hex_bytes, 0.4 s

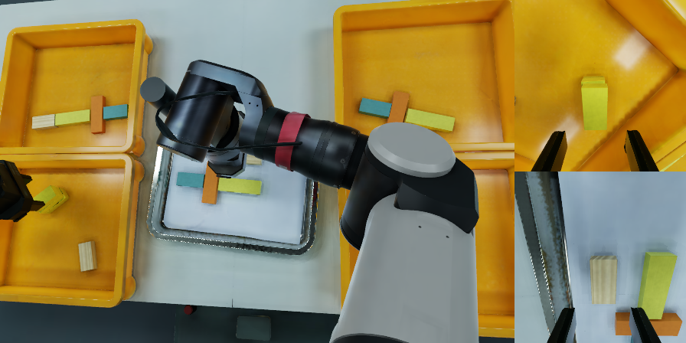R -144 663 159, 0 100 1, -11 1 -99, 47. L -574 637 79, 0 100 0, -58 0 81, 53. Camera 720, -15 97 17, 99 15 0

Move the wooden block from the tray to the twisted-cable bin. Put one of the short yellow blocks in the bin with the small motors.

7F080A8377FE7FD8001F27EE8088267FF7F5801003
